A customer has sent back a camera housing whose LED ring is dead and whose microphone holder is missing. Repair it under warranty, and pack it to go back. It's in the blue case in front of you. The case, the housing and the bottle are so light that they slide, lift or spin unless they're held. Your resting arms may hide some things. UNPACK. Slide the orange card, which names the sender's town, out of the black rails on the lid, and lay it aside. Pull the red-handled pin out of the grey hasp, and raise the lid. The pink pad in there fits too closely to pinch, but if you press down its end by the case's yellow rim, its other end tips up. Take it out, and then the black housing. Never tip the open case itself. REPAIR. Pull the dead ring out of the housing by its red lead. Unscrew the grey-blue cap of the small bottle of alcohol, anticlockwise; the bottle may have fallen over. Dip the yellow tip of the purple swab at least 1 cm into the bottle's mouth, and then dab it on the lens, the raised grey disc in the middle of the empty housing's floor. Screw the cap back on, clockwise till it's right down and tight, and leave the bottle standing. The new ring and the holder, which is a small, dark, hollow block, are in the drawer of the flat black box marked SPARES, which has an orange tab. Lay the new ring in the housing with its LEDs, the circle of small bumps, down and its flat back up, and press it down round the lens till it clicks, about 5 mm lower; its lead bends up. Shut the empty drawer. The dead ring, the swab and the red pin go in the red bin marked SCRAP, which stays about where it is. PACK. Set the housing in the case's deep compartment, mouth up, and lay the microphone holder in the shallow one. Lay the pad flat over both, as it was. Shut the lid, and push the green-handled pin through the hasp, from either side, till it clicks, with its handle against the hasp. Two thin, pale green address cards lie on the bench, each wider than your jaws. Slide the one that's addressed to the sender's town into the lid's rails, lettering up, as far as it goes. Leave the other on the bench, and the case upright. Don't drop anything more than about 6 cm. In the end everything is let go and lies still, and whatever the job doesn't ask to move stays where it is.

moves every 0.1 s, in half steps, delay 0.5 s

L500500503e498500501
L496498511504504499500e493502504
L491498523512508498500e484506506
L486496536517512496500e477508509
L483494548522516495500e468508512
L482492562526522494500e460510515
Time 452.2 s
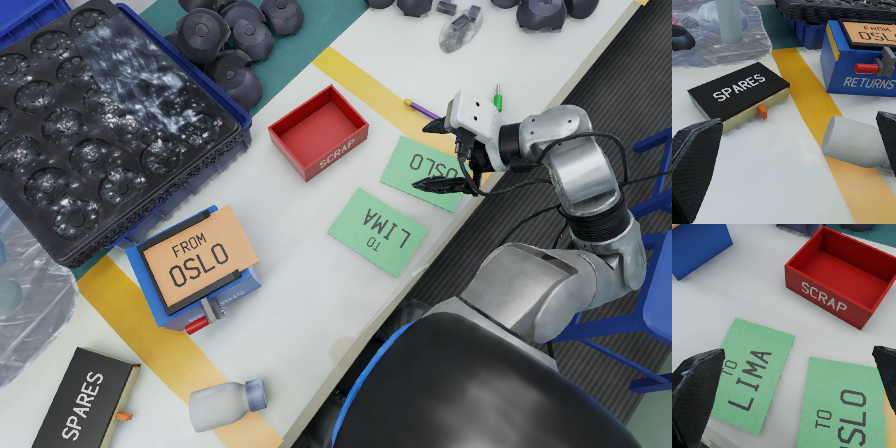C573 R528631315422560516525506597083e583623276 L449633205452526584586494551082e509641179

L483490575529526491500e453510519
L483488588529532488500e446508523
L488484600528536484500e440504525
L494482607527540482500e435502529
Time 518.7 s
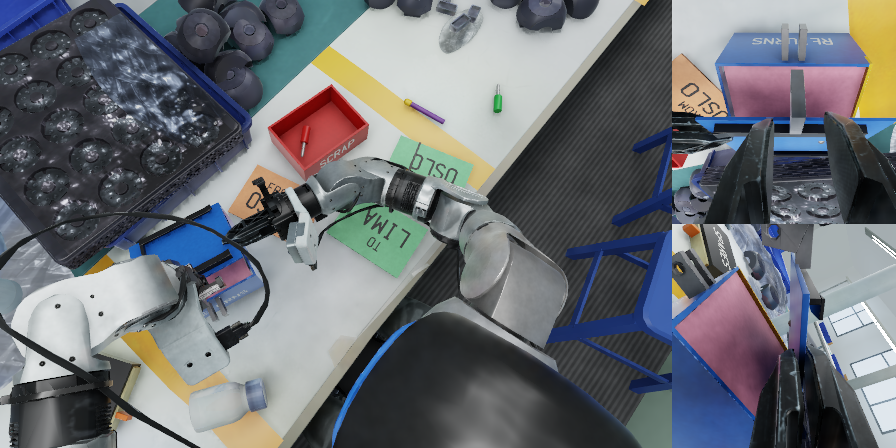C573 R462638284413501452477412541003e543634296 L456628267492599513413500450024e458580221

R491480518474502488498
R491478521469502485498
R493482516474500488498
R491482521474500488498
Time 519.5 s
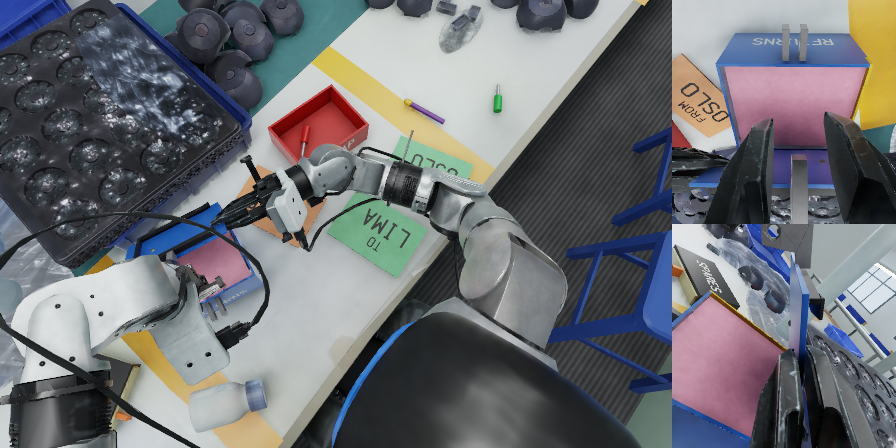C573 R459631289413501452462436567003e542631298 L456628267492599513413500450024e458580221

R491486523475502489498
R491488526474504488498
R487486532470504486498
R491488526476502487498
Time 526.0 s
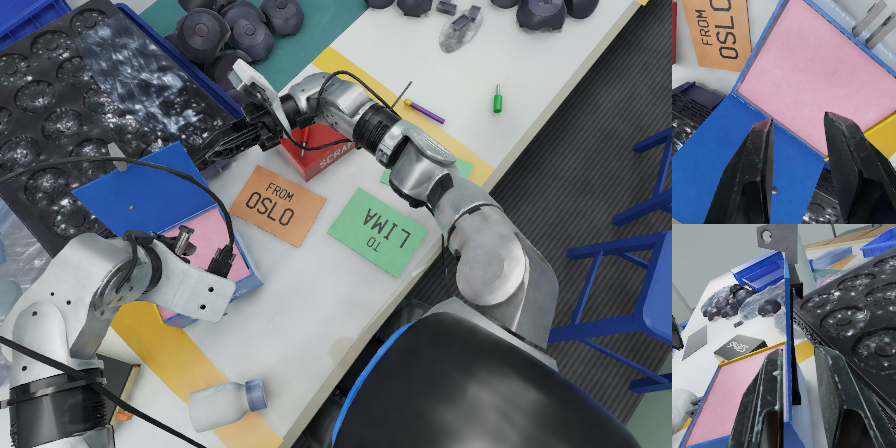C573 R455627314413500451455539580015e528618305 L453628279508595529462529412024e457584221

L465522493495428460500e496518498
L468524487493432461500e496516498
L473526484492436462500e496514498
L479526481491442465500e497514500
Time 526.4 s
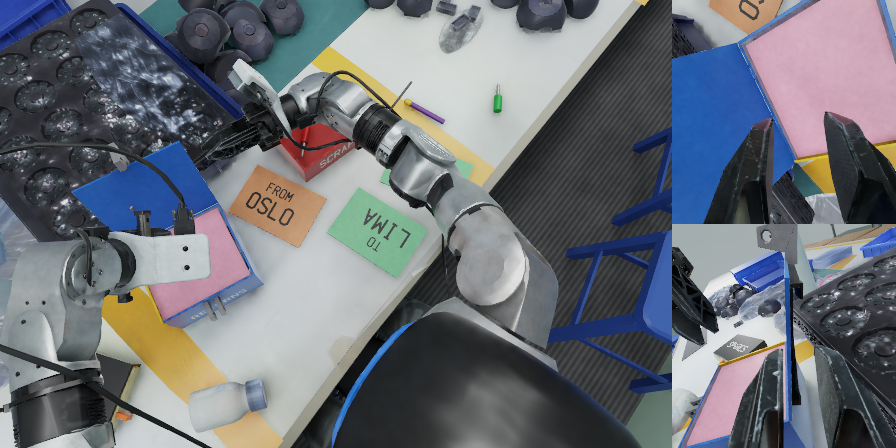C573 R455627314413500451455539580015e528618305 L447630282513592536512535407024e456587221

L486526480490450469500e497512500
L490522482491458474500e497510500
L491518484492464478500e499508498
L495514488494474481500e500508500
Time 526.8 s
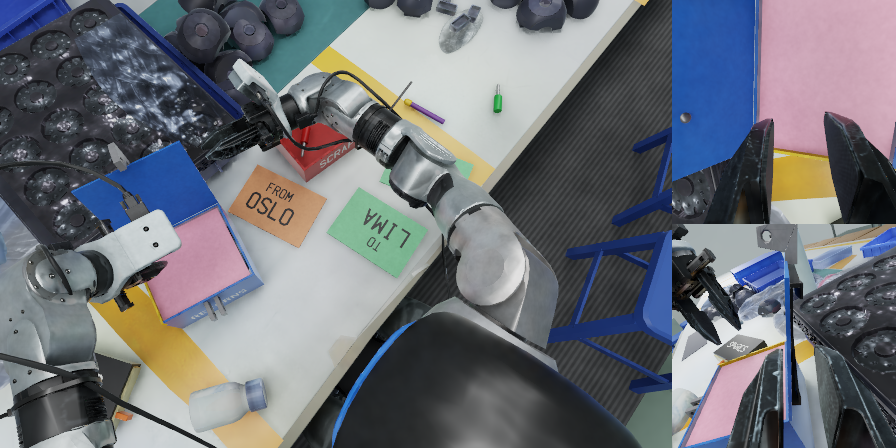C573 R455627314413500451455539580015e528618305 L441634281518590539556523420024e455590221

L495508491497482487500e500506500
L497504497498490494500e500504500
hold
hold
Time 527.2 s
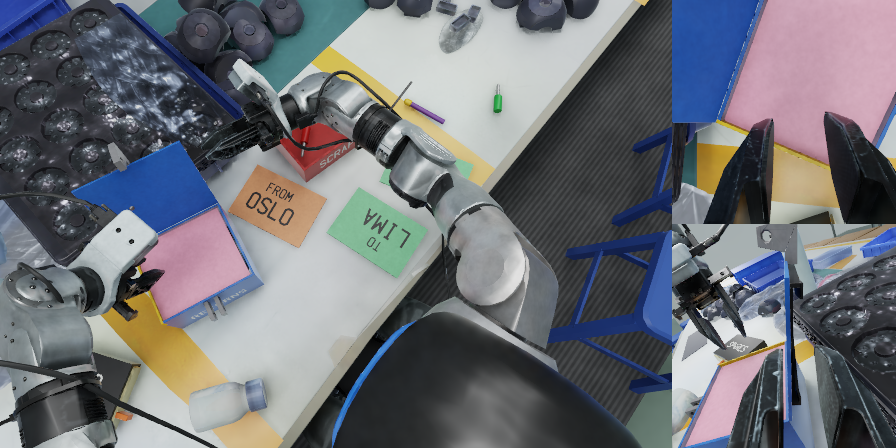C573 R455627314413500451455539580015e528618305 L439639277524589539581504441024e455592221

L497502497
L499504496
L499502498
hold
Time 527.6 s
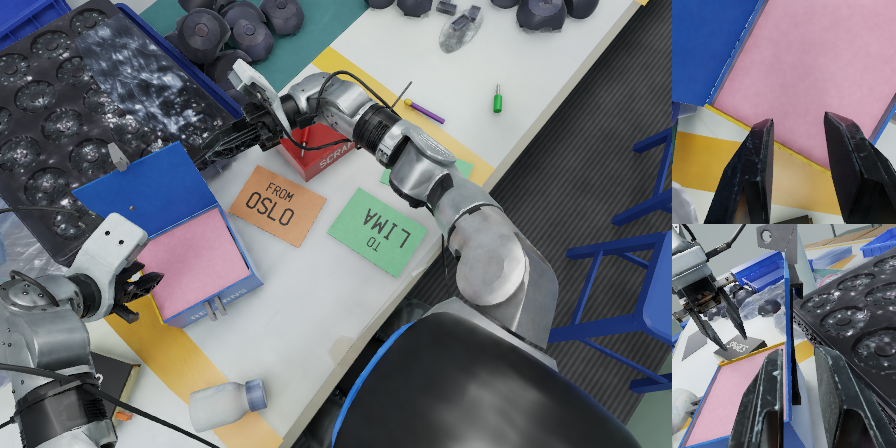C573 R455627314413500451455539580015e528618305 L438640276525588540585500447024e455593221

hold
hold
hold
L500508497500500500475
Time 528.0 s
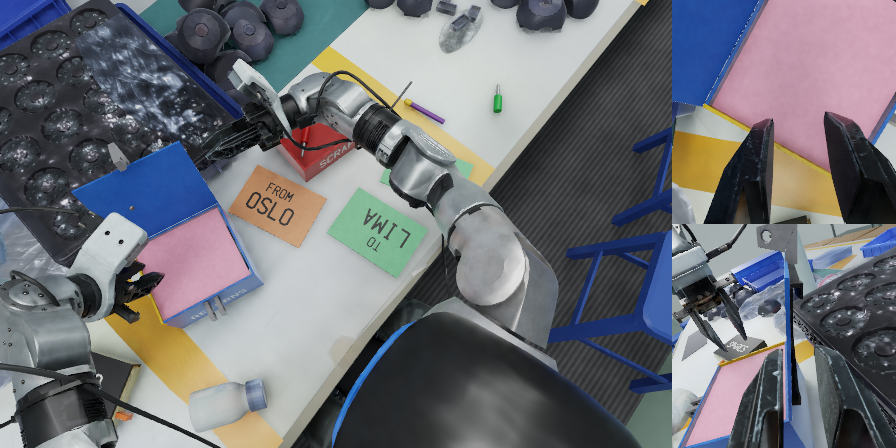C573 R455627314413500451455539580015e528618305 L439640276525588540585499448024e455593221

L500518494502500499475
L502520493502500499490
L500512497
L501508502
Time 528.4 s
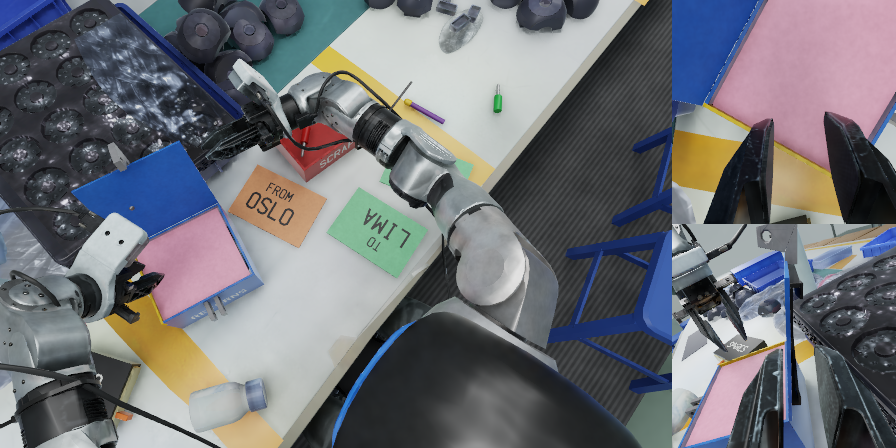C573 R455627314413500451455539580015e528618305 L438640276525588540585499448024e455594221

L500512503
L501514502
L500514503
L500512503
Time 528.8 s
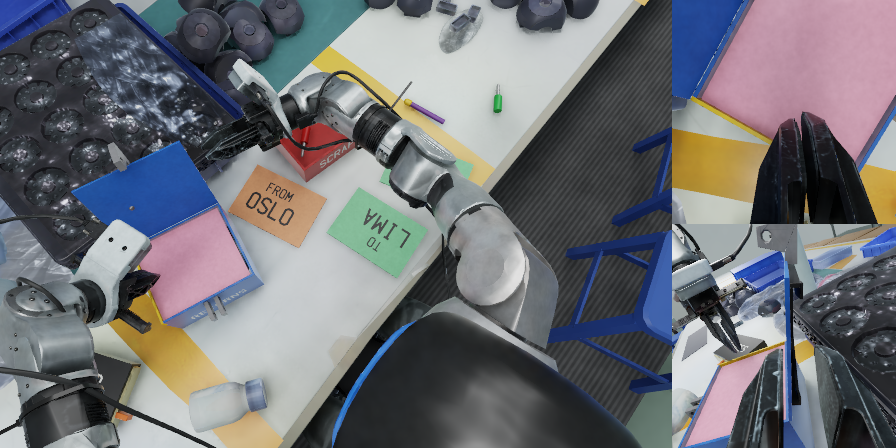C573 R455627314413500451455539580015e528618305 L438643275525588539586498448000e454595220

L500510503
L500510503
L500510503
L500512503
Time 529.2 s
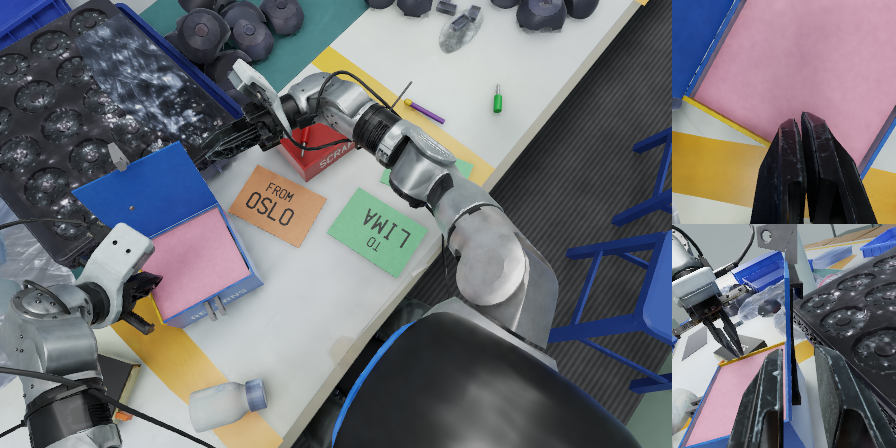C573 R455627314413500451455539580015e528618305 L439646275526588540586498448000e454596220

L498512501
L500510500
L500510500
L501512502
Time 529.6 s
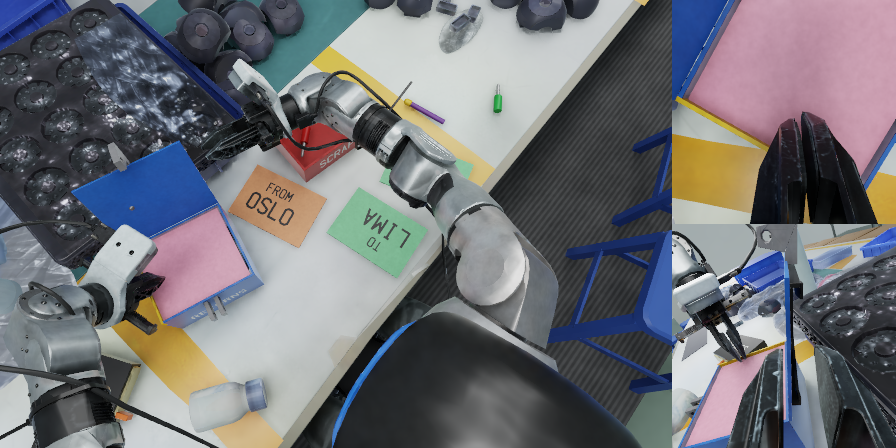C573 R455627314413500451455539580015e528618305 L439647275526588540586498448000e454597220

L501512502
L501512502
L498508501
L498504501
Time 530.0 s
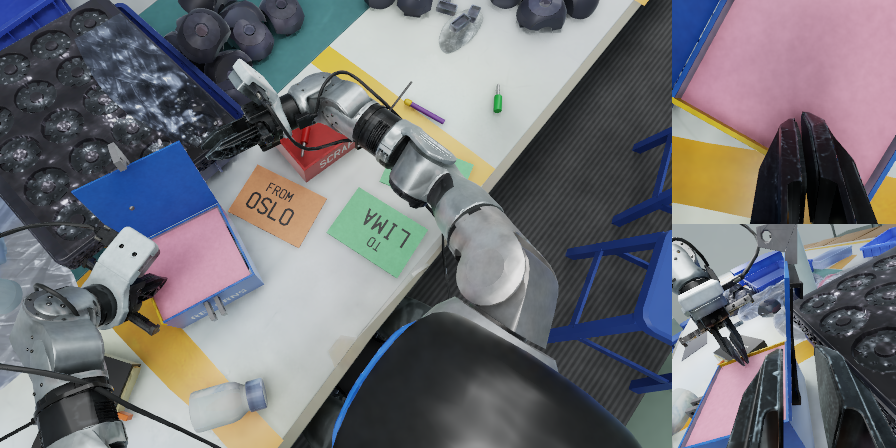C573 R455627314413500451455539580015e528618305 L438649275525588540586499449000e454598220

hold
hold
hold
hold
